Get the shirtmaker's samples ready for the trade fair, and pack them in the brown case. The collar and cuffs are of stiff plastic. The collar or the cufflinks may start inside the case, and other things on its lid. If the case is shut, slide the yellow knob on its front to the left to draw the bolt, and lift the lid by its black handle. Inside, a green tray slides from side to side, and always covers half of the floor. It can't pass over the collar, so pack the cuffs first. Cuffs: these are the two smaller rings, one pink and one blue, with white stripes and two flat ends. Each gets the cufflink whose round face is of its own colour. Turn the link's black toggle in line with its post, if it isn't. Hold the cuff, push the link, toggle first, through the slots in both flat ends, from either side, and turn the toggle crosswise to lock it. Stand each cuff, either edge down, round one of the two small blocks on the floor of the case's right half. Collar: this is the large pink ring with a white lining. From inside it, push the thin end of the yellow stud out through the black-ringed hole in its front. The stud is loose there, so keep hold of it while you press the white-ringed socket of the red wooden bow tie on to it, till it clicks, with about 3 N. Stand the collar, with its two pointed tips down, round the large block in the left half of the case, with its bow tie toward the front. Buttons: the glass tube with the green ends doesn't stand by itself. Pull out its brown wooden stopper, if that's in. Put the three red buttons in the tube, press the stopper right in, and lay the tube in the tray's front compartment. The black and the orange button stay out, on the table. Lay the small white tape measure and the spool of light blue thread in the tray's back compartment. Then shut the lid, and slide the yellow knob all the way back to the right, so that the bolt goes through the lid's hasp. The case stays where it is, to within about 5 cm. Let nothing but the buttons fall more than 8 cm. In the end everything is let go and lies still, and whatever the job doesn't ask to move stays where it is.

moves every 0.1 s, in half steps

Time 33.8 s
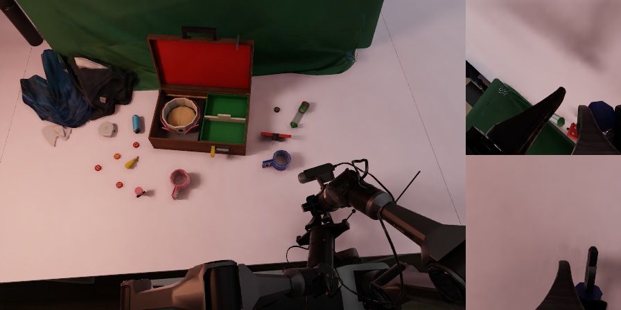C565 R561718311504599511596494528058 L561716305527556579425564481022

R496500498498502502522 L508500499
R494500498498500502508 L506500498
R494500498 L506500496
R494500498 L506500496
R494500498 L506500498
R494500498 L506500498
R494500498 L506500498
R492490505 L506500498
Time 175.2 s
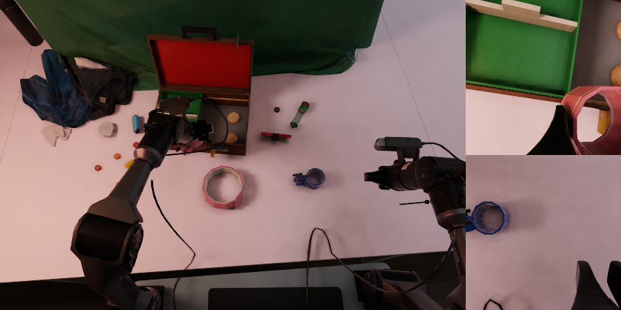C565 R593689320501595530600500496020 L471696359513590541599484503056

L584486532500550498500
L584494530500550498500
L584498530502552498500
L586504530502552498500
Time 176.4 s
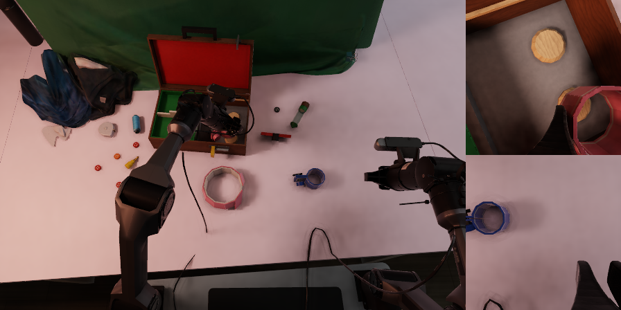C565 R593689320501595530600500496020 L495708370533591527586483452056

L514522499
L512510499
L512506499
L514504499
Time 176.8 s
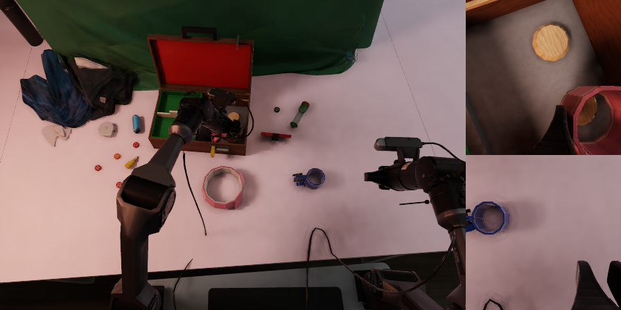C565 R593689320501595530600500496020 L495711371533591527586484452056

L514508499
L512512497
L512510497
L512504497
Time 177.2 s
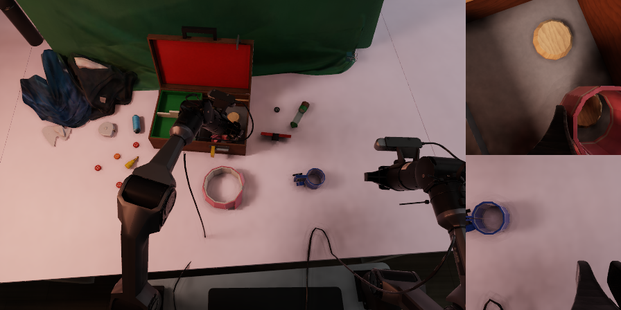C565 R593689320501595530600500496020 L495714371533590527586483452056

L512498499
L512494499
L512494497
L512494497
L512494497
L512492499
L512492499
L512492499
L512492499
L512492497
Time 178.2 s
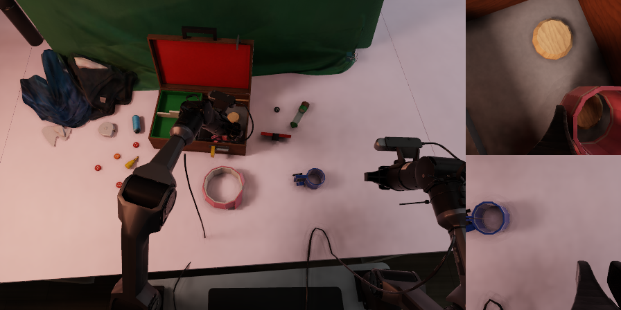C565 R593689320501595530600500496020 L495715370533590527586483451056

L512492499
L508494499
L506494498
L504494500
L504494500
L504494500
L504494500
L504494500
L504494500
L504494500
L502494500
L502494500
L502496500
L502496500
L502506500
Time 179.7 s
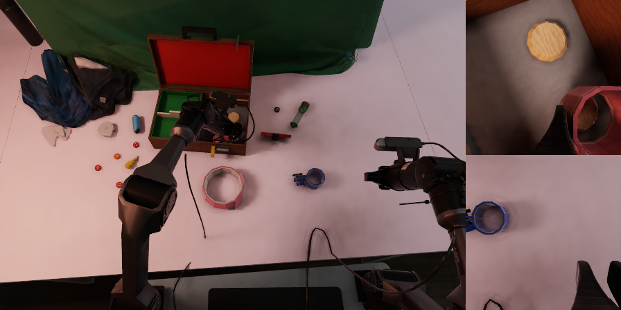C565 R593689320501595530600500496020 L496714370534590527585482451056

L502514500
L502518500
L502516498
L502518498
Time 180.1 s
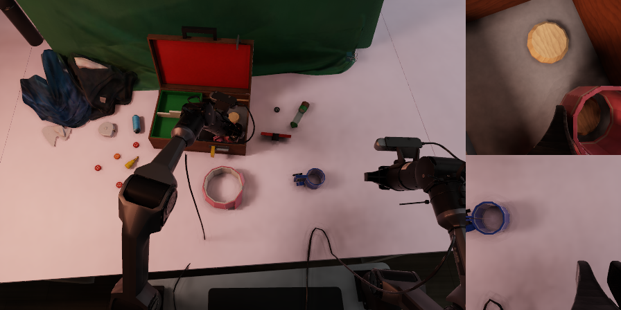C565 R593689320501595530600500496020 L497716371535590528585483451056

L502522498500498502500
L502524498
L502524498
L500520498
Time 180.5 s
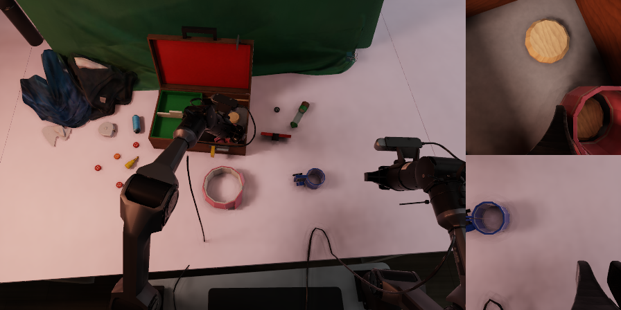C565 R593689320501595530600500496020 L497718371534589529585483451056

L498514498
L498510498
L498508498
L498508498
L498508496
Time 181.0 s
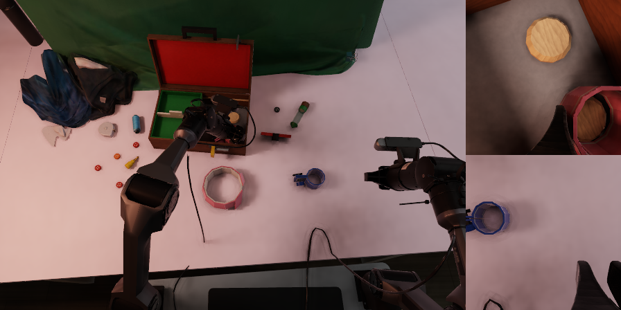C565 R593689320501595530600500496020 L497719371534590529586483451056

L498506496
L498504498
hold
hold
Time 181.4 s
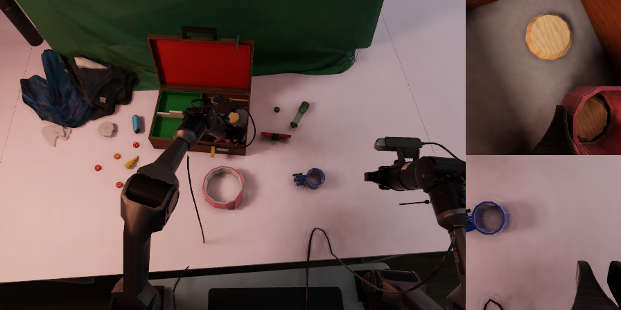C565 R593689320501595530600500496020 L497720370534590528586483451056

L500500500500500500514
L500500500500498500510
L500502500500498500505
hold
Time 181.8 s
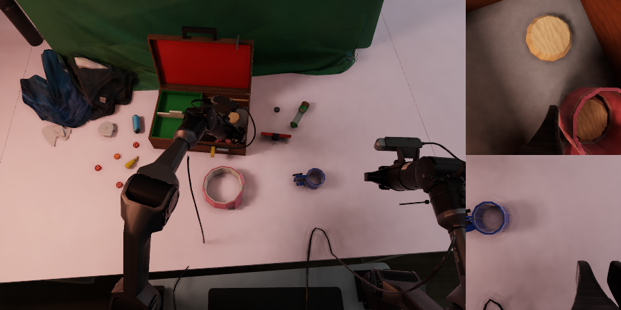C565 R593689320501595530600500496020 L497720371534590529586483451067

hold
hold
hold
hold
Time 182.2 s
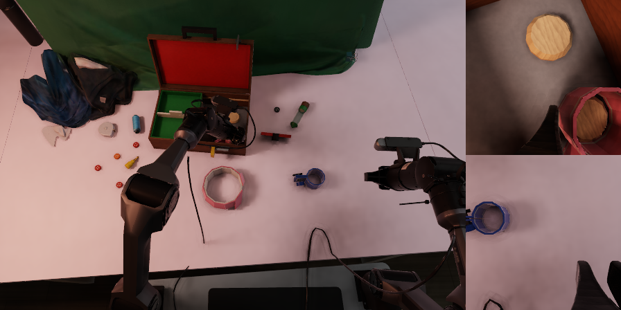C565 R593689320501595530600500496020 L497720370534590529586483451067

L494488496
L491476491
L487450487
L483428483
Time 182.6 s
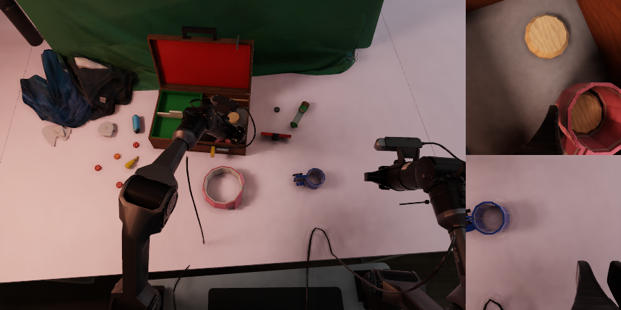C565 R593689320501595530600500496020 L497716369534590529586483451067

L506418472502508500500
L531414464506512498500
L553428460510516499500
L569442455510518497500
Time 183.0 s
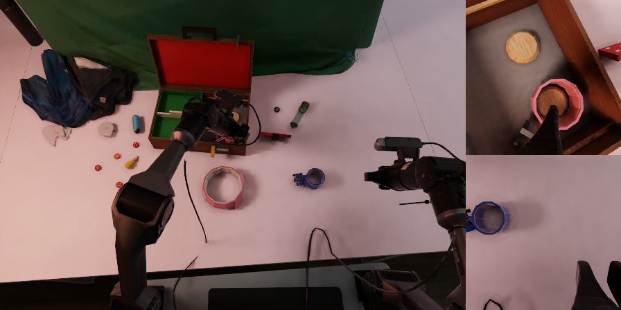C565 R593689320501595530600500496020 L502704364537588530583484446067

L570458453510518499500
L567470455510518499500
L569474457512518497500
L569476459512518497500
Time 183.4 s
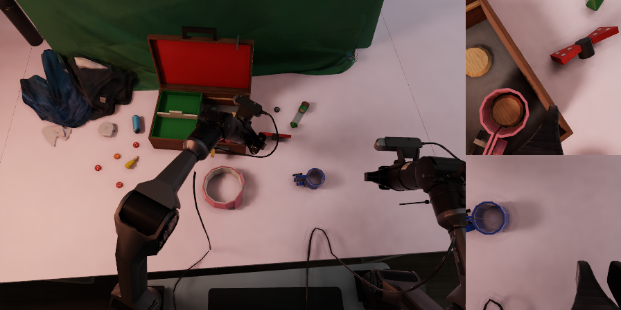C565 R593689320501595530600500496020 L514700356541586530576486437067

L571482459514518497500
L571486457514520497500
L571490459514520497500
L571498459514520497500
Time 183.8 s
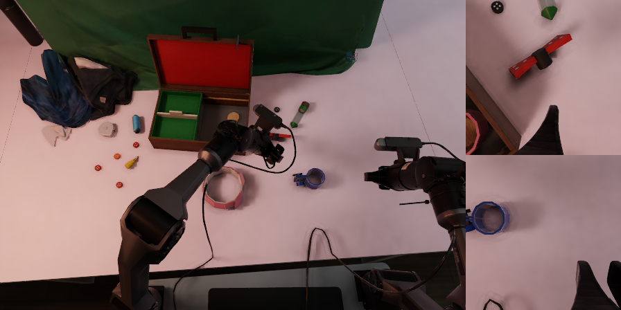C565 R593689320501595530600500496020 L527700349545584530569489429067

L571504459514520497500
L569508461516518497500
L569516461514518497500
L569524463514518497500
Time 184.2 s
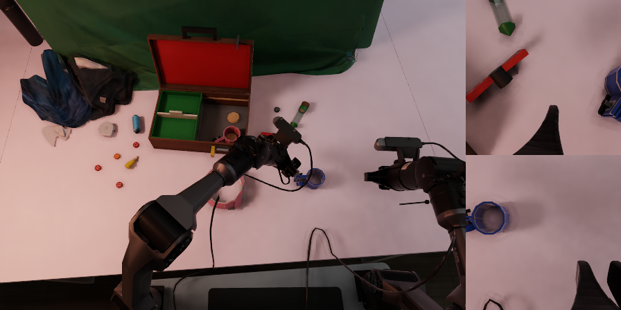C565 R593689320501595530600500496020 L539702341550580531561492421067

L567532463514518499500
L559536466512518499500
L550534472510514499500
L540530481508512499500
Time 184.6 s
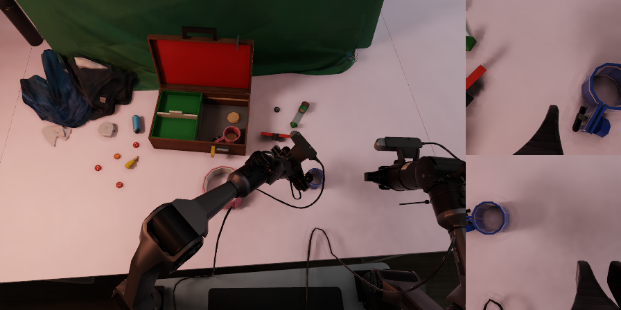C565 R593689320501595530600500496020 L548707335554578531554497416067

L533524484506508498500
L527520488506508498500
L519514491504506498500
L515512493
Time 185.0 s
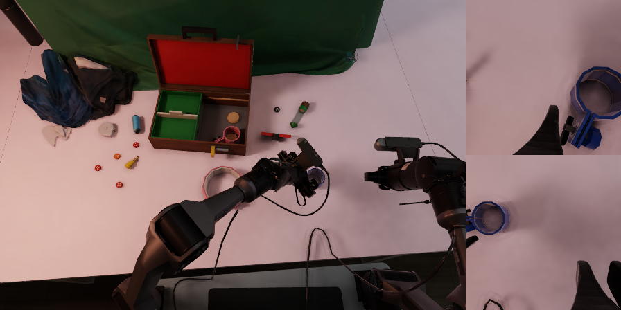C565 R593689320501595530600500496020 L552711333556577531550499414067

L512510495
L513512493502504500500
L515512493
L514512495504504500500
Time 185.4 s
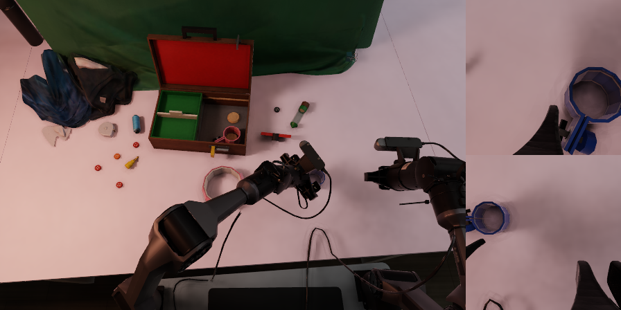C565 R593689320501595530600500496020 L554713331556577531549499413067

L512510495
L508504499
L504502502
hold
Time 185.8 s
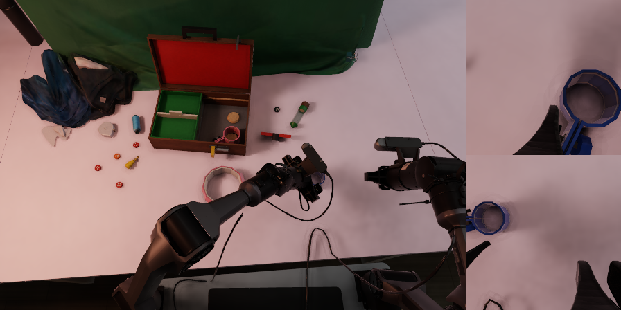C565 R593689320501595530600500496020 L555713331556577531548499412067

hold
hold
hold
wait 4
L508508505500502498507
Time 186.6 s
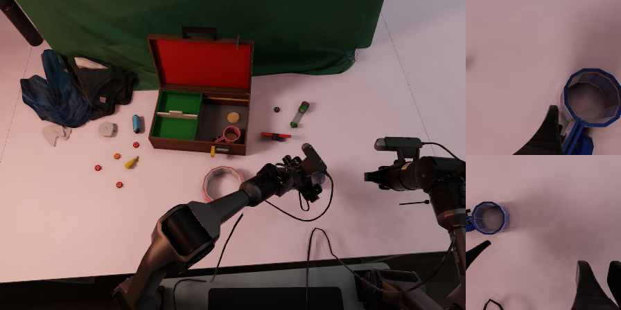C565 R593689320501595530600500496020 L555714331556577531548500412068

L517516509500502498507
L521522512
L521518512
L519512511
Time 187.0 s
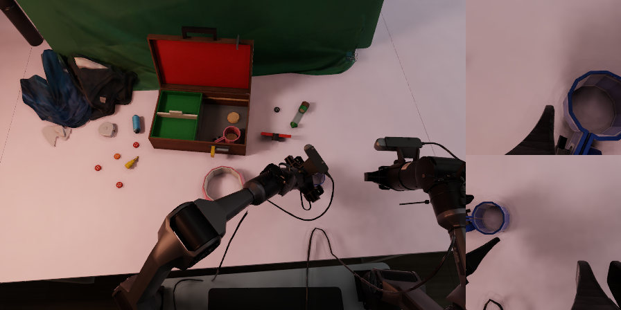C565 R593689320501595530600500496020 L557719332556577530547501412072

L520508507
L518504505
L516504505
L516506505
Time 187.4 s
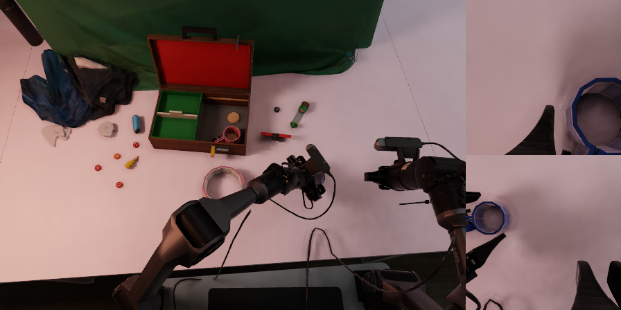C565 R593689320501595530600500496020 L559721334556577530547501411072

L516506505
L514502503
L512498501
L508494499
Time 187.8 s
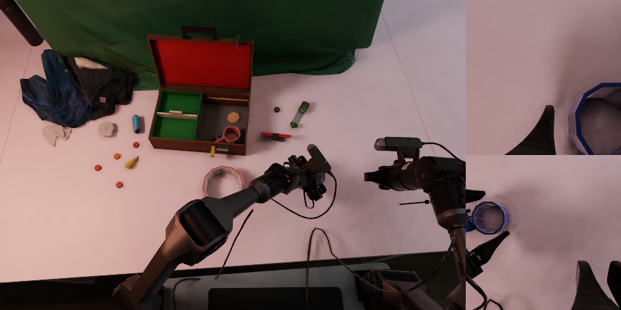C565 R593689320501595530600500496020 L560722334556577530546501411072

L506494498
L506494498
L506492498
L506494498
L506494498
L506494498
L506492498
L506492498
L506494498
L506492498
L506494496
L506494498
L506494498
L506494498
L506494498
L506494498
L506494498
L506492498
L506492498
L504494498
L502496498
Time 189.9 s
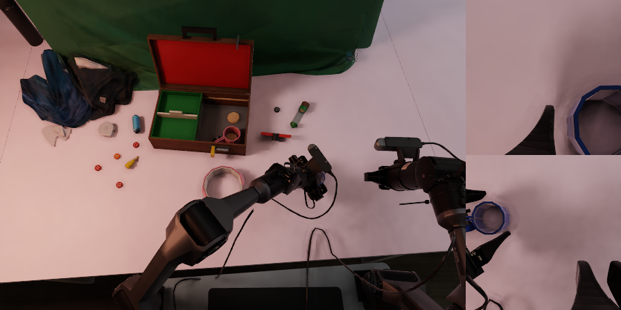C565 R593689320501595530600500496020 L561722334557577530547501412073

L502496498
L502496498
L502496498500498498494
L502496498500498498494
L502496498500498498488
L500498498500500500488
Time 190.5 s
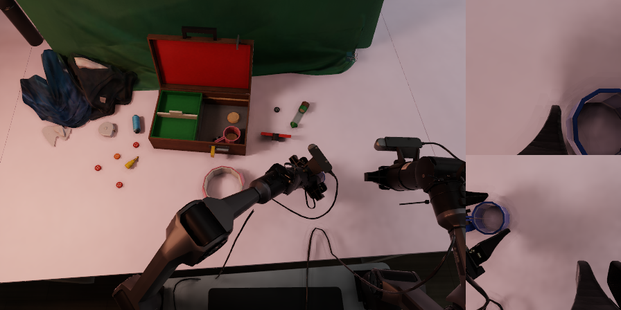C565 R593689320501595530600500496020 L561722334557576531547500412061

L500500498500500500488
L498500498500500502488
L498498498500500502488
L498498498498500500494
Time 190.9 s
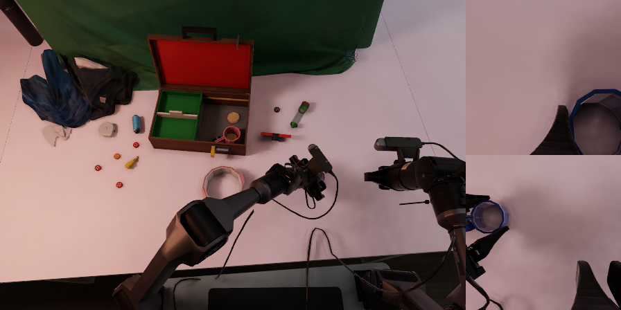C565 R593689320501595530600500496020 L561722334557576531548500412054

L500498498500500500494
L498500498500502500494
L498500498500500500504
L498484498
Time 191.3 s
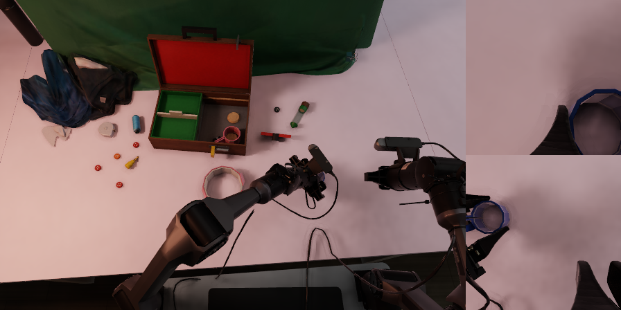C565 R593689320501595530600500496020 L562722334557576531548500412054

L496470500
L473450518
L453430537500498500500
L438430552
